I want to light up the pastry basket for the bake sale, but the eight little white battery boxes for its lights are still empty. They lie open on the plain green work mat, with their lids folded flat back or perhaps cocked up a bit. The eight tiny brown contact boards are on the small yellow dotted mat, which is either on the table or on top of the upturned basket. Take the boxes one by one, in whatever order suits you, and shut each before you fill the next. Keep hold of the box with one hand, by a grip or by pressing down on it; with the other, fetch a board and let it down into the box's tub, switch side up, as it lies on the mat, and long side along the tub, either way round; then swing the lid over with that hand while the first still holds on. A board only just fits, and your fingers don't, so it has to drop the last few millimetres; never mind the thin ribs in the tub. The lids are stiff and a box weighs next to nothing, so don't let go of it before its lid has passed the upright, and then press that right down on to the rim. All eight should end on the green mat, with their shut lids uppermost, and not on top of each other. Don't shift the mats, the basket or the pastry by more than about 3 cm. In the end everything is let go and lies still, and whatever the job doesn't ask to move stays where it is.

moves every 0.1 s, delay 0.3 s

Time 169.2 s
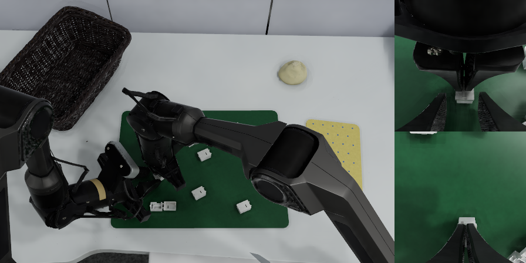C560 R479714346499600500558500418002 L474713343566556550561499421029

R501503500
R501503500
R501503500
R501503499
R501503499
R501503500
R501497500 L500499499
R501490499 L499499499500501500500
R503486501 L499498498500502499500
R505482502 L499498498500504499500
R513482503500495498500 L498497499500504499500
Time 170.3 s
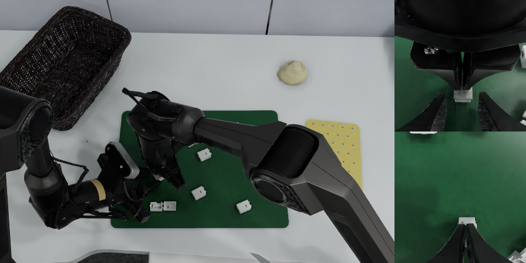C560 R479714346499600500558500418002 L474713342566557550561499421029

R522482502499491497500 L498497499500504499500
R529482500499484497521 L498496499500504499500
R533482501499480498521 L498496500500504499500
R532482503500477499510 L498496500501504499500
R529482504500476501500 L498496499501504499500
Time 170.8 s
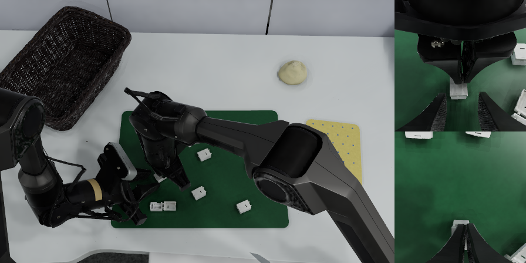C560 R483713344502600498562497422008 L474712341569556545556498417029

R528482504500475501500 L498495499501504499500
R528483504501475501500 L497495499500504499500
R528483503501475502500 L497496499500504499500
R529484503501475502500 L497496498500504499500
R529484503501475502500 L498496498500504499500
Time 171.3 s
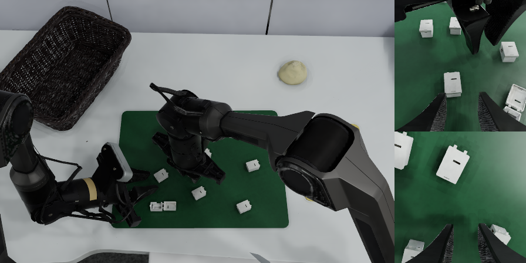C560 R495713343506600495581492442022 L474710339572555541550498414029

R529485503501475502500 L498496498500504499500
R529485504501474502500 L498497498500504499500
R529485504501474502500 L498497498500504499500
R528486504501474503500 L498497498500504499500
R528486504502475503500 L498497498500504500500
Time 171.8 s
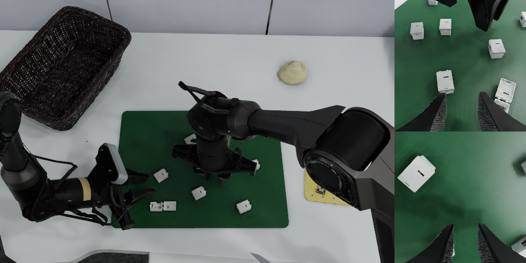C560 R509712341507599493597491476022 L473708336576555535543498410029

R528487504502475503500 L498498499500505500500
R528487503502475503500 L497498499500505500500
R529488503502474503500 L498499500501505499500
R529488503502474503500 L498499500501505499500
R529488503503475503500 L498499500501505500500
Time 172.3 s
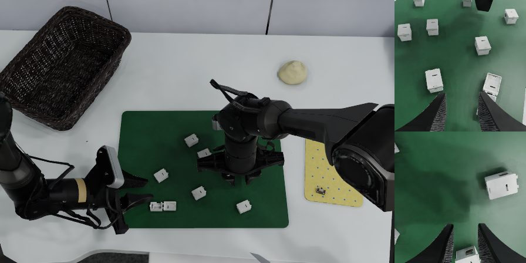C560 R520712340508599493600493507022 L472708333578555529536497407029

R528488503503475503500 L498500499500505500500
R528489504503475503500 L498500499500505500500
R528490504503474503500 L499500500500505500500
R529490504504474502500 L499501501500506500500
R529490503504474502500 L499501501500506501500
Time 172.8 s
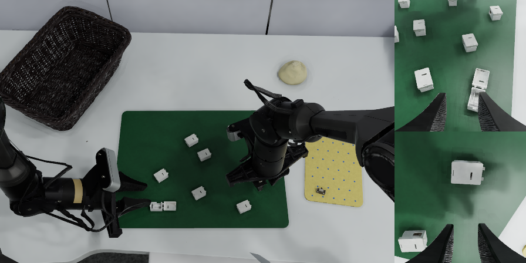C560 R533712338506600493590497543022 L472707330581555521527497404029

R529491503504474502500 L499502501500506501500
R529491503504474502500 L499502501500506501500
R529492503504474502500 L499502501501506501500
R527492503504476502500 L499503502501506501500
R519492505504482502500 L499502503500504501500
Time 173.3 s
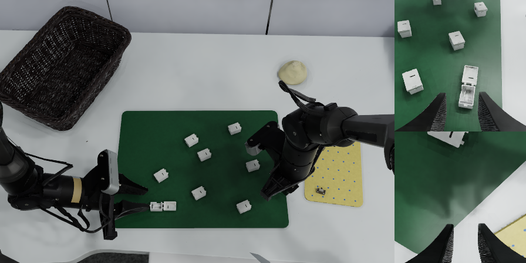C560 R545712336505600495570500571022 L472708328582555513517497401029

R516492505504485501500 L498502504500503501500
R515492505504486501500 L498503504499503500500
R515492504504487501500 L499503504500503500500
R513492504504488501500 L499503504500502500500
R508491504504492501500 L499503504
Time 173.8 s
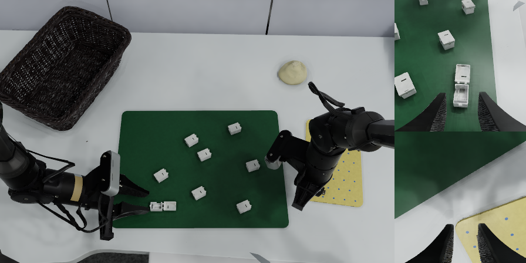C560 R555713335504600498549500587022 L472708327583556506508499400029

R507492505503494500500 L499503504499500500500
R507493505503494500500 L499504504499501501500
R509493505502494500500 L499504504
R510494504502493500500 L499503502498501501500
R509494504502494500500 L500502501
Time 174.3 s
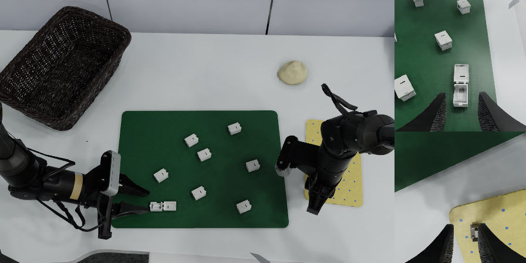C560 R558713335503600499538500592022 L472708327583556503504500400029

R506493504502496500500
R503493504502498500500
R502492504
R502492504
R502492504
